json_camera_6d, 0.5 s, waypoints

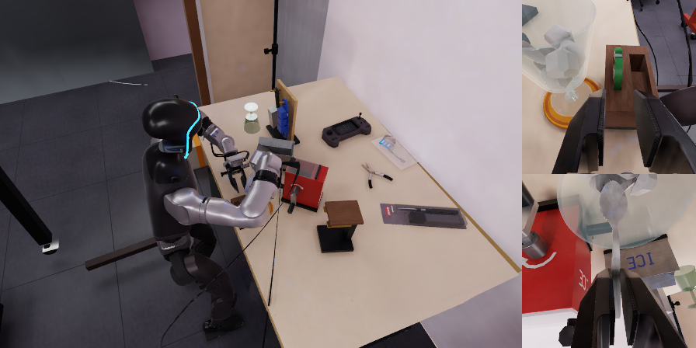R 29 5 1048, 19 24 95, -86 -43 28, 8. L -69 51 1095, 32 92 -22, -94 27 -23, 22. Camera 965, 0 -64 -77
{"right": {"position": [0.029, 0.005, 1.048], "rotation": [-0.482, 0.867, -0.124, -0.855, -0.435, 0.282], "gripper": 0.008}, "left": {"position": [-0.069, 0.051, 1.095], "rotation": [0.152, -0.281, -0.948, -0.936, 0.266, -0.229], "gripper": 0.022}}

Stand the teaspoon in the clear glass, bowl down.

{"right": {"position": [0.029, 0.005, 1.048], "rotation": [-0.478, 0.869, -0.127, -0.858, -0.431, 0.280], "gripper": 0.022}, "left": {"position": [-0.069, 0.051, 1.094], "rotation": [0.147, -0.286, -0.947, -0.932, 0.281, -0.229], "gripper": 0.022}}
